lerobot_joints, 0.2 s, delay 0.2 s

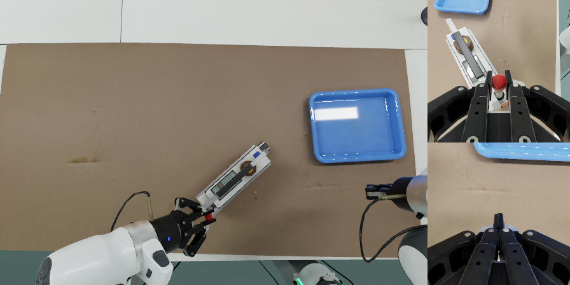R joints 10 -32 -13 -140 -8 109 -3, 388 -439 222, 0 0 -100, 10 -99 0, 0. L joints -43 -31 -10 -147 -54 148 71, 320 4 269, 15 -70 -70, -98 -19 -2, 20. Camera 440 -9 867, 11 1 -99, 1 -100 0
{"right_j1.pos": 10.2, "right_j2.pos": -31.9, "right_j3.pos": -12.8, "right_j4.pos": -139.7, "right_j5.pos": -7.9, "right_j6.pos": 108.5, "right_j7.pos": -2.9, "right_grip.pos": 0, "left_j1.pos": -43.3, "left_j2.pos": -31.3, "left_j3.pos": -9.5, "left_j4.pos": -147.0, "left_j5.pos": -54.0, "left_j6.pos": 147.7, "left_j7.pos": 70.7, "left_grip.pos": 23}

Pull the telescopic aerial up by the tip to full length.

{"right_j1.pos": 10.2, "right_j2.pos": -31.9, "right_j3.pos": -12.8, "right_j4.pos": -139.7, "right_j5.pos": -7.9, "right_j6.pos": 108.5, "right_j7.pos": -2.9, "right_grip.pos": 0, "left_j1.pos": -39.7, "left_j2.pos": -33.8, "left_j3.pos": -10.2, "left_j4.pos": -140.1, "left_j5.pos": -46.1, "left_j6.pos": 139.0, "left_j7.pos": 61.2, "left_grip.pos": 0}
